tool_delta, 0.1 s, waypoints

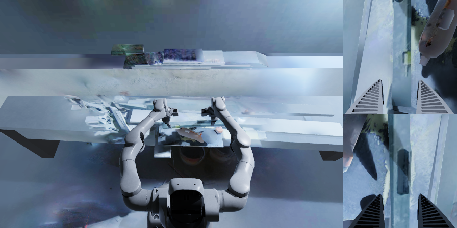R 296 1350 824, 4 98 18, -4 -17 98, 75. L -39 1348 811, 15 97 16, 5 15 -99, 76. Camera 1451, -2 83 55, 100 2 0

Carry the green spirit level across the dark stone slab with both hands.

R506504498500500499501 L504500499498501500501
